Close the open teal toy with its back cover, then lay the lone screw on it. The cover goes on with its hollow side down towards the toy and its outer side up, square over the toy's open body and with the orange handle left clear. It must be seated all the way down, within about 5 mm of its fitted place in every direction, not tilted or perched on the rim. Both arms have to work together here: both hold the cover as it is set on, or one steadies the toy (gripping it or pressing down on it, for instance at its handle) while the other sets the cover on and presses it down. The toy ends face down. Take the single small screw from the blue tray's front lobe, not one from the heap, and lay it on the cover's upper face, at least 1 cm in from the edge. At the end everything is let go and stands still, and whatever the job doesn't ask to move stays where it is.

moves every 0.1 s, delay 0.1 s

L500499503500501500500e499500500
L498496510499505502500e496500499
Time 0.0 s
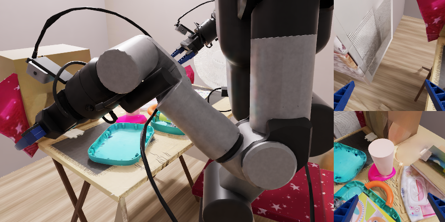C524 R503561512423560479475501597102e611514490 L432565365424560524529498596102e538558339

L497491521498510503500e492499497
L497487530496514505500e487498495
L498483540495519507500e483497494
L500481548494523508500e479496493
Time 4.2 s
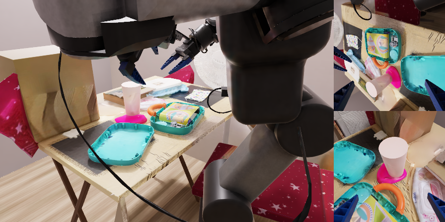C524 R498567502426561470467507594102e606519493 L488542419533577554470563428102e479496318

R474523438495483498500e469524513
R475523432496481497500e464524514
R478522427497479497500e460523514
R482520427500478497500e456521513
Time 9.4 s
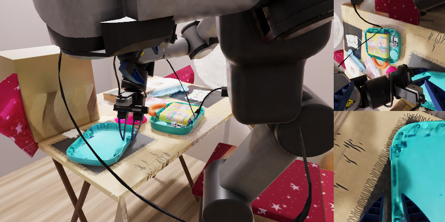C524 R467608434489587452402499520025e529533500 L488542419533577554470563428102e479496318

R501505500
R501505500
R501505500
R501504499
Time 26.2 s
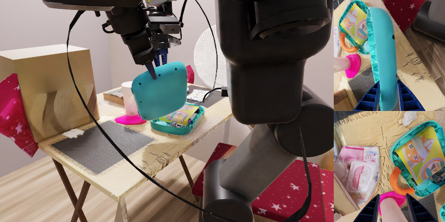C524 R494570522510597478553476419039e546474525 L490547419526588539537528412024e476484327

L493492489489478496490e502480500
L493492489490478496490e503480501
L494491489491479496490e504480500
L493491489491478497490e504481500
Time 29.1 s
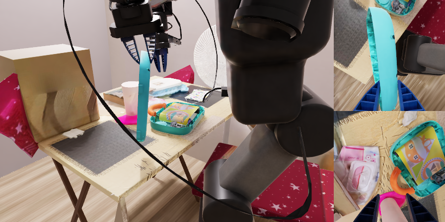C524 R494570522510597478553476419039e546474525 L488537410522594527597478499024e480465328

L544522536513498467490e484548510
L543519542516494465490e487556509
L537515546517490464490e492563508
L528513548516485465490e499568508
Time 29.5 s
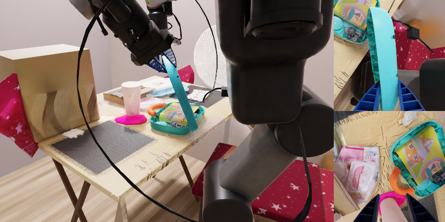C524 R494570522510597478553476419039e546474525 L504544424555571543581441494024e475481331

L517515549515481466490e506570506
L507519546513478468490e514569505
L498526541509475471490e521566504
L495532535505475474490e526561503
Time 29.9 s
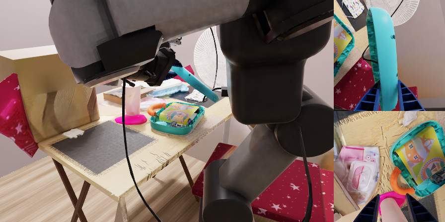C524 R494570522510597478553476419039e546474525 L510551447562523575542409494024e478511334

L495537528501477477490e529553504
L496539520499480480490e529545503
L498536514498484484490e527535503
L501529509498488488490e521525502
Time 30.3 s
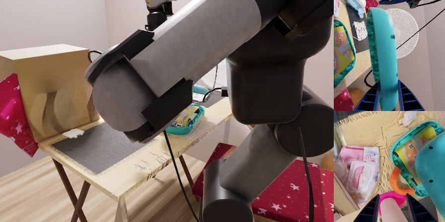C524 R494570522510597478553476419039e546474525 L507566457538506592514401501024e488531334

L503516505498493493490e513514501
L503506502499498497490e506506501
L502499502
L502498502
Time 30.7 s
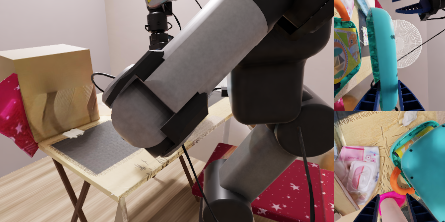C524 R494570522510597478553476419039e546474525 L507572459531506595505400504024e493537335

L502498501
L502498501
L502498501
L502498501
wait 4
R497506498499500500500e497504500
R489522492497498501500e487518500
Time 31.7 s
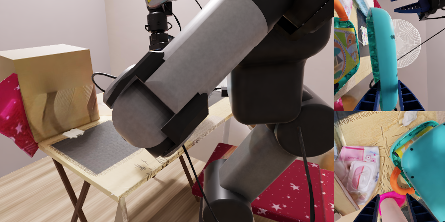C524 R494571522510597478553476419039e545475525 L508572459531505595505400504024e493537335

R483542482494497501500e478536499
R483558472491499500500e475551496
R488563467489500499500e478556492
R496556469490502498500e485550490
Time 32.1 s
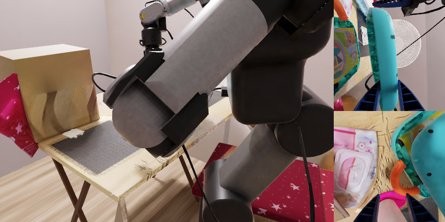C524 R487588513510595469556469423039e538488524 L508572459531505595505400504024e493537335

R500538479494502499500e493533492
R502516491e499514497
R501503499
hold
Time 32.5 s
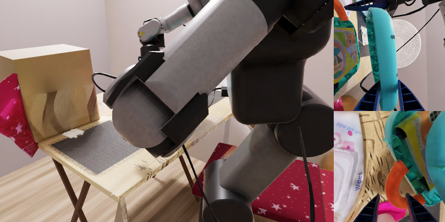C524 R486601506510592462555463425039e535501521 L508572459531505595505400504024e493537335

hold
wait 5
R501504499 L500504501
R501508497 L500507501501500500490
R501510496 L499509500
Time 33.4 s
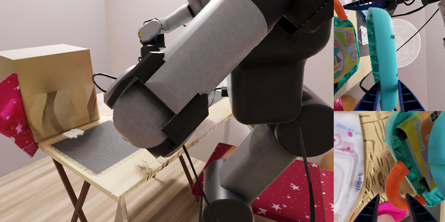C524 R486602506510592462555463425039e535501521 L508572460531504595505400503024e494538336

R501509496 L499508500
R501508497 L499507501501499500490
R501507497500500499495 L499507501
R501506497500500499495 L499508500
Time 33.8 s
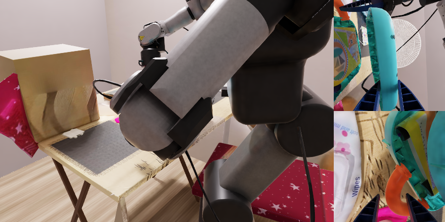C524 R487605505510592462555463425038e534503521 L508575460531503595505400502024e496540337

R500505497 L499507500501500500490
R499504498 L499506501
R499504498 L499506501
R500504498 L499505500
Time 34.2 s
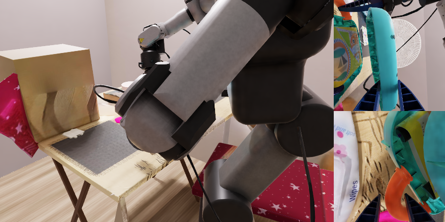C524 R487607504511592462554462425034e534505520 L508577460531502595504400500024e497542339

R500503499 L499505500500500499490
R501502500500500500466 L499505501
R500501500500500500466e504505500 L499505501
R500501500500500500478e504505500 L499504501
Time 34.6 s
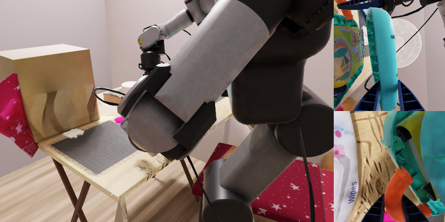C524 R487608504511592462554462425023e533505520 L508579460531501595504400500024e498542340

R500501499500501500478 L498504501
R500501499500500500478 L499504501
L499505501
L499505501
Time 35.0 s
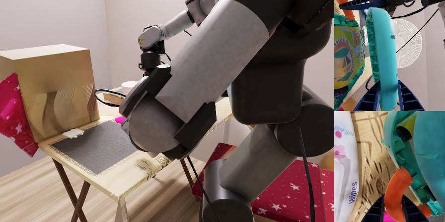C524 R487608504511592462554462425023e534506520 L508580461531501595503400500024e498543341

L499505501
L499504501
L499504501
L499503500
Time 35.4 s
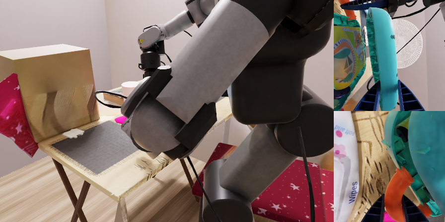C524 R487608504511592462554462425023e534506520 L508581462531501595503400500024e499543342

L499502500
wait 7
L498503500
L497505500
L497505500
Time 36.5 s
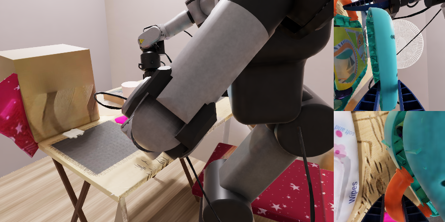C524 R487608504511592462554462425023e534506520 L508582462531501595503400500024e499544343

L498503500
L499503500
L499505500
L500504500
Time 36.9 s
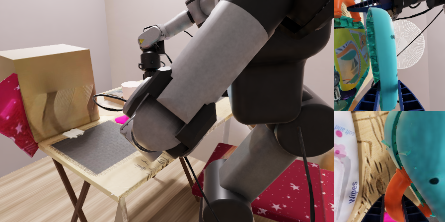C524 R487608504511592462554462425023e534506520 L507584462531501595504400500024e499544344

L500503500
L499502500
hold
hold
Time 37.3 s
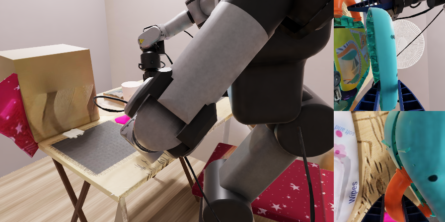C524 R487608504511592462554462425023e534506520 L507584462531501595503400500024e500544345

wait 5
L499501499500500500514
L499501499500500500507
L499504497498501501513
L500506496496501501507
L499508497495500502513
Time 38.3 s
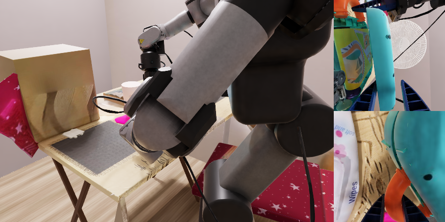C524 R487608504511592462554462425023e534506520 L506586461531504595504400503036e499544345

L501508498496501502509
L501506498498501501505
L500503498
L500503499499500500509
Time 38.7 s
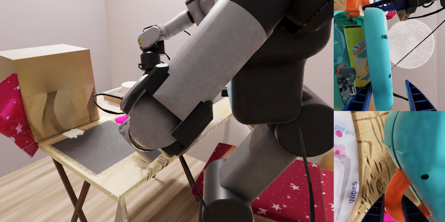C524 R487608504511592462554462425023e534506520 L506590460531509595506400508046e498543344

L501505499498500500508
L501506499497501501500
L501505499
L500503499499501501500
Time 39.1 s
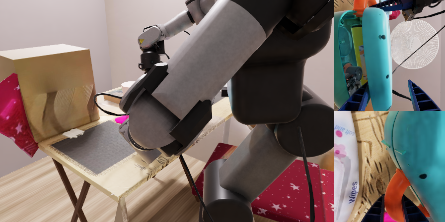C524 R487608504511592462554462425023e534506520 L506592460531513594507401511054e497543344

hold
hold
L501498501
L501498501
L501499500
L502499500
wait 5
L501500499
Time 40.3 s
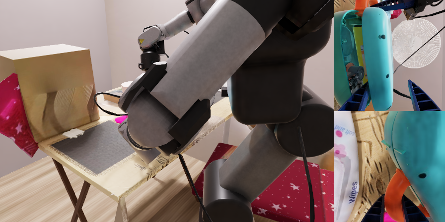C524 R487608504511592462554462425023e534506520 L506593460532514594508401512054e497543344

L501508499498500500500
L499516499495499501500
L496512494496499501500
L495502489
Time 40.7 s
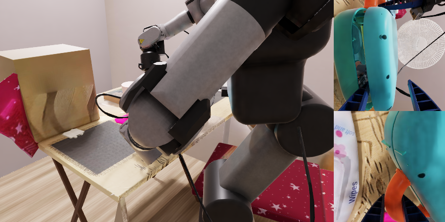C524 R487608504511592462554462425023e534506520 L506596459531517594508402515054e497543344

L492501485
L492501485
L491499489498505499470
L491498492496510498470
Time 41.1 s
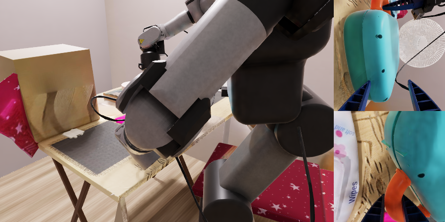C524 R487608504511592462554462425023e534506520 L504597454533518593507402516048e496541342

L492496500494512502460
L498494506493513504473
L503494515489509506487
L504498519487504508500
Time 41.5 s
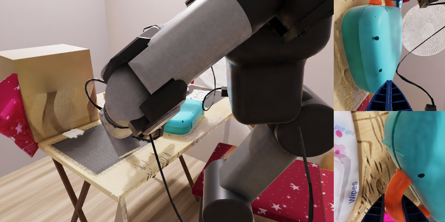C524 R487608504511592462554462425023e534506520 L503595455546527584512404525000e488533349

L506497512492503506500
L505501509493502505500
L504504510492501505500
L505502511493501505500
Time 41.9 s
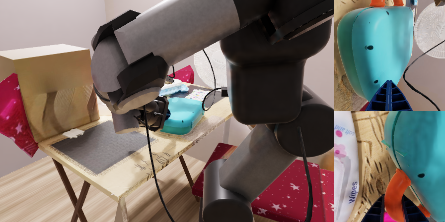C524 R487608504511592462554462425023e534506520 L504595460546543578520410538000e482525355

L504502508494501504500
L503501505496501503500
L501503503
L500505501
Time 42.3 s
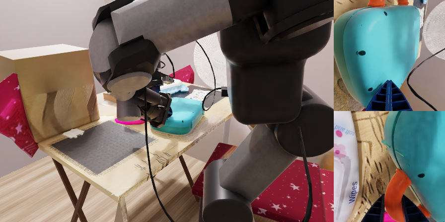C524 R487608504511592462554462425023e534506520 L506596463544550574525413544000e480520360

L500507501e505510499
L500506501e505510498
L500503501
L498503499
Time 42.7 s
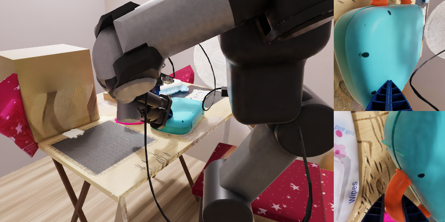C524 R487608504511592462554462425023e534506520 L506598463544550574525414544000e481522360

L498503498
L498503498
L498503498
L498503499
L498503499
L499503499
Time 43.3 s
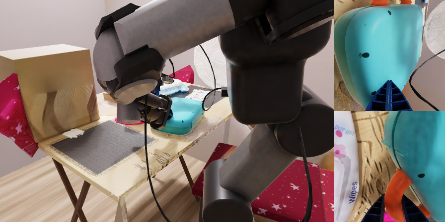C524 R487608504511592462554462425023e534506520 L506598463544550574525413543000e481523360

L498502499
L498502499
L499503499
L499502499
L498502499
L498502499
L498503498
R501500500500500500514 L498499498
R501500500500500500513 L498494498
R500497501500500500512 L496490495
R499493503 L496487494
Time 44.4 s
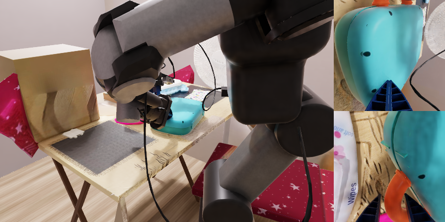C524 R487608503511592462554462425034e534507520 L506598463544551574525414544000e481522359

R498491504 L495487492
R497487505 L495487492
R497484505 L495488492
R497484506 L495489491
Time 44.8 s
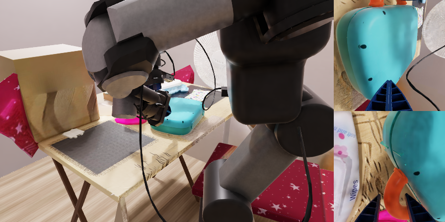C524 R487606504511592462554462425036e535505520 L504593459544551574525414544000e478518355

R497486505 L495491492e498497488
R498485505500501501480 L496491494e498497490
R498484505500501501480 L498489496
R499484505500500500489 L497488496
